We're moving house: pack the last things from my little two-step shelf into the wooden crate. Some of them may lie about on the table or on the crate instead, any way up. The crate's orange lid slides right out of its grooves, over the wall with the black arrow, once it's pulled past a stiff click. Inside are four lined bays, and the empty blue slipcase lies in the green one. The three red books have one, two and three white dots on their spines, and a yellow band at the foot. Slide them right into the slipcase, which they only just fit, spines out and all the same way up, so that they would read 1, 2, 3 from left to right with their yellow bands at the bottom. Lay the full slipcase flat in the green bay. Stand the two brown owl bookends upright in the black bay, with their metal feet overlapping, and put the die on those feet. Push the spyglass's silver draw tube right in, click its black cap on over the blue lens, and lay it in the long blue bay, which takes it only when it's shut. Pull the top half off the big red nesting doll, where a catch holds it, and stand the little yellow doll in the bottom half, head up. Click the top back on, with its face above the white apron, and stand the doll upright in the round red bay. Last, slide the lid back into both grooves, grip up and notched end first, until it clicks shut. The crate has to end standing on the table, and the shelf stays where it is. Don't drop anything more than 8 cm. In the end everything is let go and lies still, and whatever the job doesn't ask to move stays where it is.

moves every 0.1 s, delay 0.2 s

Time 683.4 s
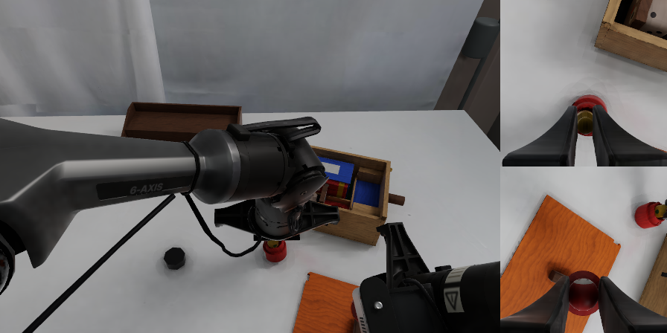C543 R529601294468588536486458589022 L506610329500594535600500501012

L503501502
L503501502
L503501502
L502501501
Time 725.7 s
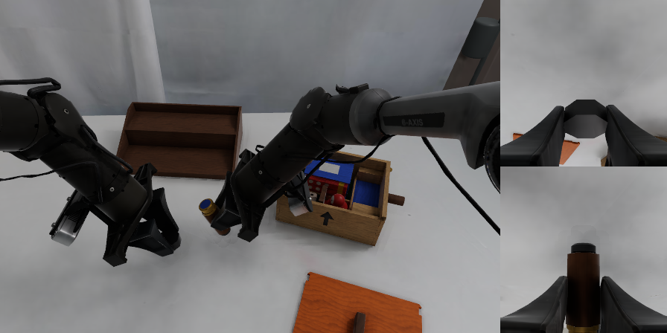C543 R483609334439579498501498400024 L467605323549587498501502600031

L526473530502498488490
L525489529500498492490
L520506517499499495490
L517515507499499497490
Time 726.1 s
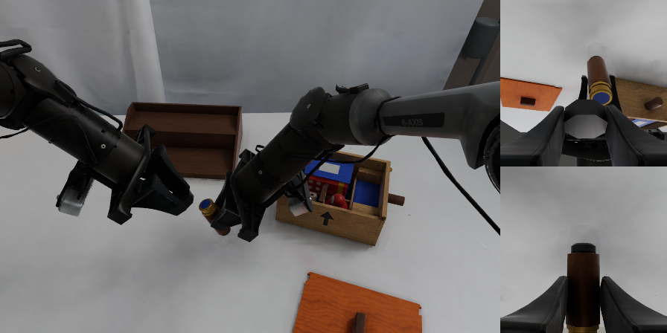C543 R483609334439579498501498400024 L473592331564576502497500600031

L511511502
L506506503
L503502502
L502501502
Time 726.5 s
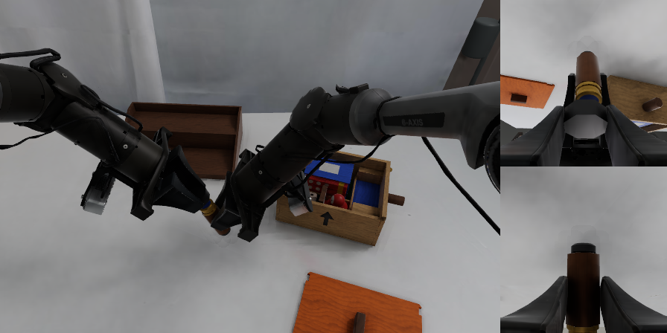C543 R483609334439579498501498400024 L478595334566575501497502600031

L502501501
L502501501
hold
hold
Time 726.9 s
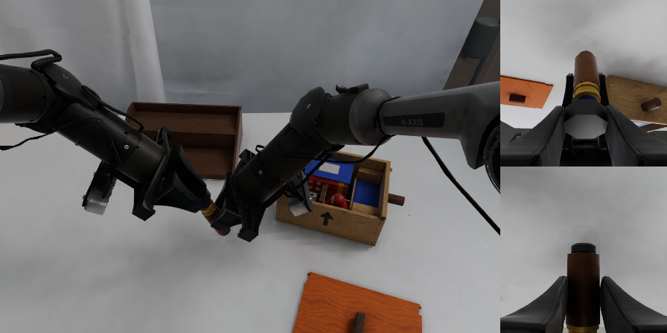C543 R483609334439579498501498400024 L478596334567575501496501600031

hold
hold
hold
L501504500
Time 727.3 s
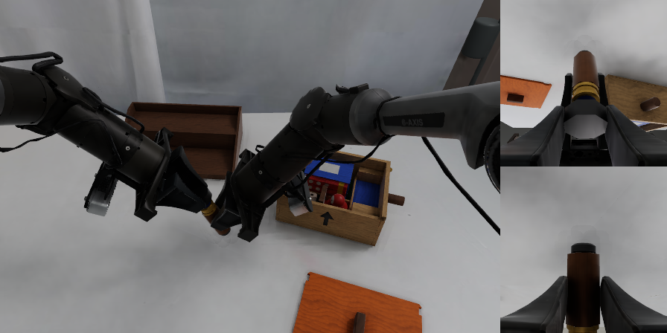C543 R483609334439579498501498400024 L478596334567574502496501600031

L502508499
L502511498499500500490
L503512498
L503511499
L504511499
R497492501502500502490 L502513497498501501490
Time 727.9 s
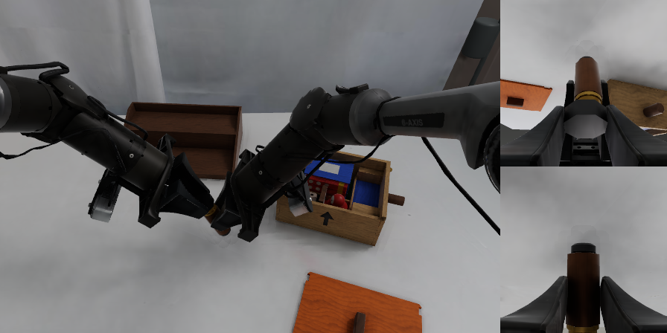C543 R484610334439579498501498400024 L479599334567574502496501600031

R493486502503500503490 L500515494497502503490
R492481504503500504490 L499516493496502503490
R490476505504500504490 L498517492496502503490
R490475506505500505490 L499513495497502503490
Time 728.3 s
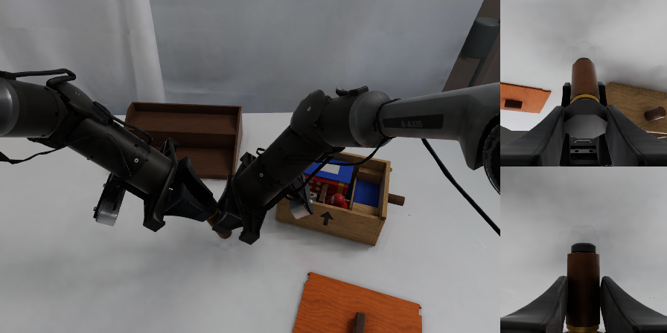C543 R484610333439579497501497400024 L480601334567574501496502600031

R490475506505500505490 L500509497498501502490
R490475506505500504490 L500509497
R490476506505500504490 L500509496498502502490
R490475506505500504490 L500509496498502502490
R490475506505500504490 L500509496
R490475506505500505490 L500509496498501502490
R490475506505500505490 L500509496
R491477506505499504490 L500509497
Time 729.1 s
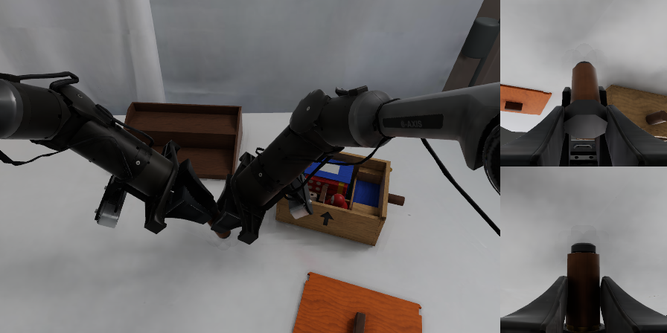C543 R484610333439579497501497400024 L480602334567574501496502600031

R491478505504500504490 L500509496
R491480504504500504490 L500510495498501502490
R492483502503500504490 L500511494497502502490
R492484501502500504490 L500513493497502502490
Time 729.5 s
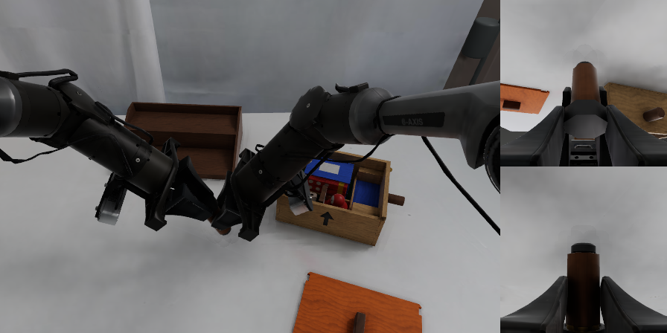C543 R484609334439579498502499400024 L480601334567574502496501600031

R492485501502500504490 L500513493497502502490
R492486501502500504490 L499514493497501502490
R492486501502500504490 L499514493496501502490
R498499499499500501490 L499508496498501502490
R503513497497500498490 L498502498499500501490
R503512497497500498490 L498503498
R503510497 L499504497
R503511497 L499504497
R503511497 L499504497
R503511497 L499505497
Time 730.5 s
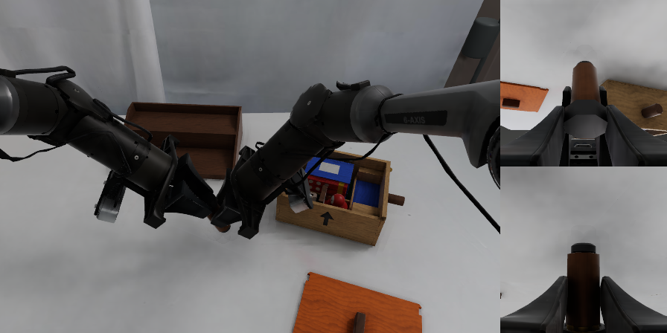C543 R483608335439579499502500400024 L480600335567574503496500600031

R503511497 L499505497
R503510497 L499505497
R503510497 L499505497
R503509497 L499505497498501501514
R503508497 L499505497498501501512
R503508498 L499505497499501501510
R507511498 L499500498
R509512500499500497490 L499497500
R508511500 L499496501
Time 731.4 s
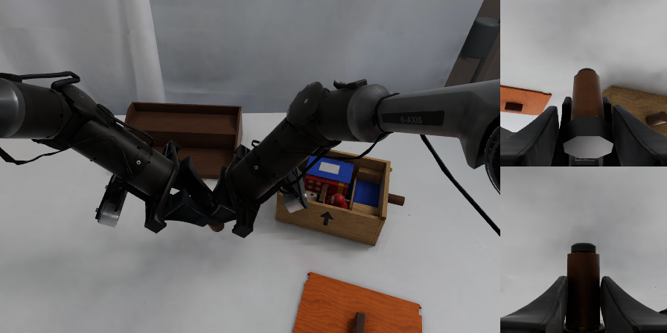C543 R481607334437577498502499400024 L480602334567575501497502600042

R508511499 L496490503502499499500
R507510500 L493484504502499499500
R505507500 L491482504
R502503501 L490483502
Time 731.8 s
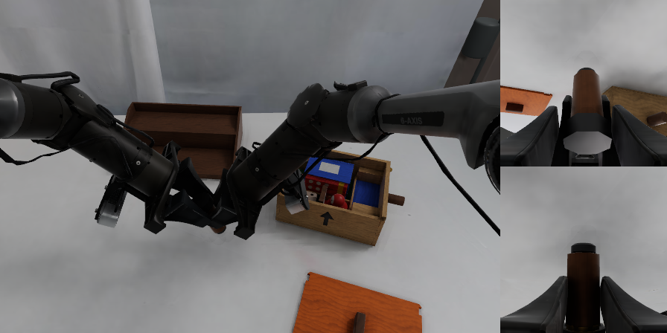C543 R482608334438578497502498400024 L480602334567575501497502600042

L489481503502499499500
L488479504503500499500
R509493500506495496490 L493473516511502500500
R518485498512489492490 L499468527519504501500
